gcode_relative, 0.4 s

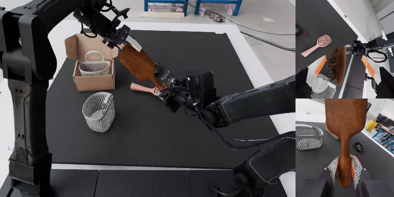R 315 -65 162, 75 55 -37, 66 -66 37, 28. L 372 42 289, -10 -79 -60, -74 -35 58, 90. Camera -206 0 627, 71 -2 -70, -1 -100 2

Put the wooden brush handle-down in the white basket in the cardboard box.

T1 G91 G1 X-0.1 Y0.7 Z0.7 A-0.1 B0.0 C0.0 S0.0
